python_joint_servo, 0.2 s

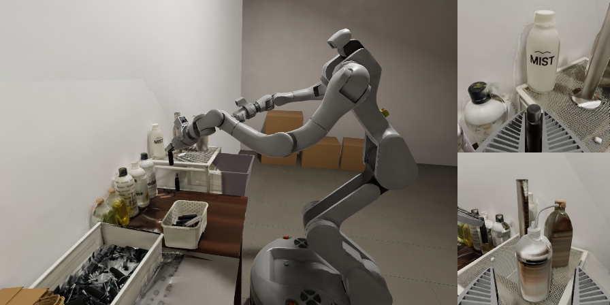R joints -92 -67 28 -108 61 -9 22, 565 -352 293, 83 45 -34, 47 -88 -1, 99. L joints 16 7 22 -84 -4 53 -28, 745 -36 247, 64 -55 -54, -65 -76 0, 18. Camera 283 1220 708, 13 -93 -34, -99 -14 0
right.servo_j([-1.602, -1.163, 0.485, -1.878, 1.066, -0.152, 0.385])
right.gripper.move(0.099)
left.servo_j([0.281, 0.131, 0.382, -1.465, -0.065, 0.923, -0.487])
left.gripper.move(0.018)

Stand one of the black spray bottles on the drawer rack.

right.gripper.move(0.100)
left.servo_j([0.282, 0.098, 0.394, -1.559, -0.062, 1.016, -0.457])
left.gripper.move(0.012)
